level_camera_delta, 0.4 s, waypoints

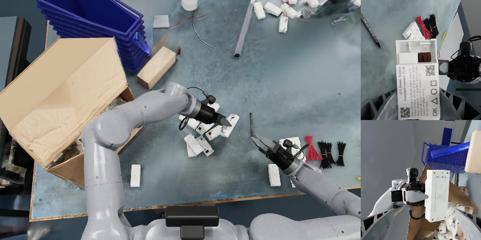R 304 999 309, -78 -13 61, -1 98 19, 63. L 194 1006 359, 82 52 -22, 41 -82 -40, 38. Camera 1220, 1 93 36, 100 -1 0

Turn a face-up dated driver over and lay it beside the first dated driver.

R497502501500499502501 L512491494490499481485
